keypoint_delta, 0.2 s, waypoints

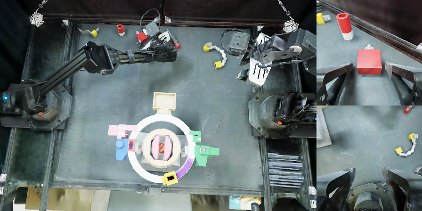R 255 707 312, -31 95 10, 32 0 95, 43. L -72 997 598, -56 50 66, 77 1 64, 58. Camera 1008, 0 96 27, 100 0 0

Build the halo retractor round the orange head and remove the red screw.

R500500502499500492501501501 L500500500455500463544501537
